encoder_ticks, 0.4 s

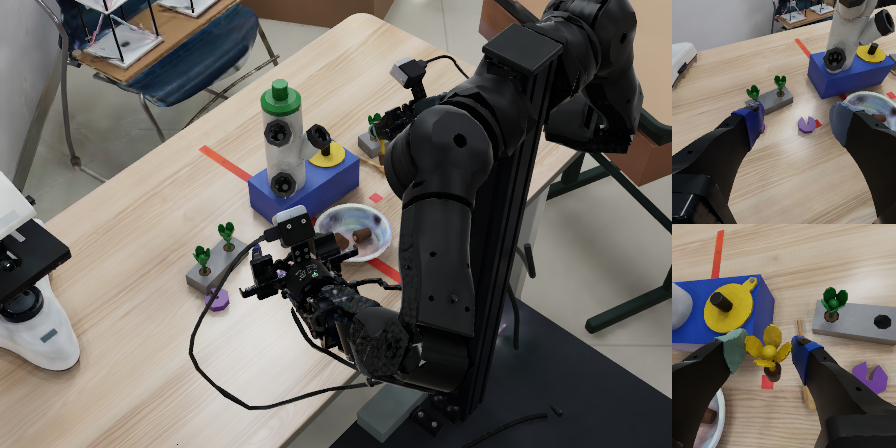R joints -9 27 -16 99 40 -18 -17, 319 -152 123, 78 13 -61, -2 -97 -24, 35. L joints 55 -53 -7 115 -37 -1 -21, 213 204 210, 88 -36 -31, -38 -92 0, 52. Camera -372 735 1126, 45 -50 -74, -74 -67 0
1946,2353,1866,3174,2498,1845,1852,35,2671,1447,1969,3351,1630,2032,1808,52

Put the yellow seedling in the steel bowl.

1967,2307,1814,3231,2524,1796,1732,34,2671,1447,1969,3351,1630,2032,1808,52
